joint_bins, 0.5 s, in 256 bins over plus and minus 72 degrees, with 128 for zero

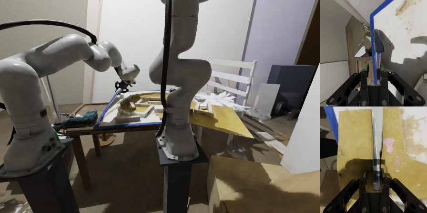R joints -12 -1 -10 -168 17 164 -121, 293 -427 25, -1 10 -99, 99 -11 -2, 47. L joints -48 66 34 -66 18 128 -32, 765 83 64, 42 58 -70, -4 -76 -65, 39. Camera -579 -153 414, 93 -12 -36, -13 -99 0

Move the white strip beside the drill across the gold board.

128 128 128 128 128 128 128 134 128 128 128 128 128 128 128 112
